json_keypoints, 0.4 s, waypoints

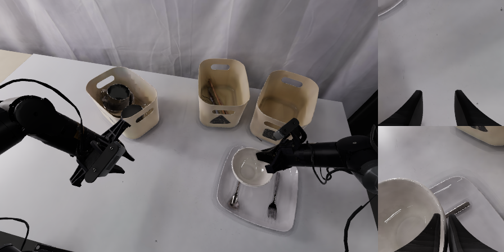R 393 -195 113, 23 64 -73, 77 -58 -27, 7. L 247 151 200, 15 -42 -90, -83 44 -34, 30. Camera 83 -45 641, 56 13 -82, 22 -98 0
{"right": {"points": [365.2, -271.9, 201.2, 382.2, -187.3, 116.7, 403.1, -203.1, 109.4]}, "left": {"points": [229.6, 201.5, 307.6, 226.6, 162.4, 191.5, 267.9, 140.5, 208.5]}}

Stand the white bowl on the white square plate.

{"right": {"points": [362.3, -319.2, 155.3, 379.1, -235.9, 69.9, 394.5, -247.4, 64.2]}, "left": {"points": [229.6, 200.7, 307.8, 223.4, 160.3, 192.2, 266.3, 139.2, 208.2]}}
